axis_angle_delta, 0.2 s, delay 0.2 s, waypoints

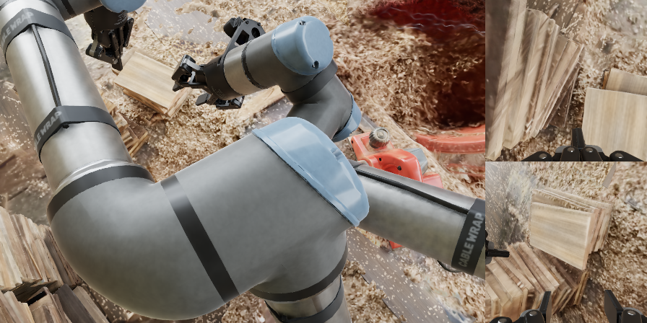R 595 355 181, 28 60 -75, -26 -70 -66, 53. L 682 502 173, -16 15 -98, 87 -45 -21, 0. Camera 194 281 811, 37 -3 -93, -9 -100 0

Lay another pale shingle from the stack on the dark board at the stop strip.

right position: 1.8 2.0 -1.7; rotation: -0.77 0.29 -0.57 0.3; gripper: 5.2
left position: 2.6 1.6 -1.7; rotation: -0.46 0.36 -0.81 2.4
